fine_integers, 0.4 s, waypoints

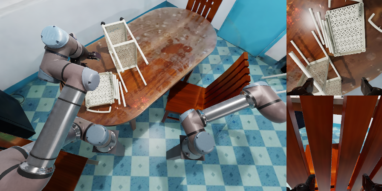R 484 -740 -127, 30 81 -50, 94 -34 0, 88. L 375 371 429, 49 -1 -87, -3 100 -2, 88. Camera -146 44 1021, 46 2 -89, 7 -100 2
48441,-73980,-12717,-18987,-13303,-10958,8760,37496,37141,42867,-518,26311,-216,8760

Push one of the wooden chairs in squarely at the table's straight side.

48550,-73696,-13139,-18934,-13206,-10918,8760,37495,37141,42867,-518,26311,-216,8760
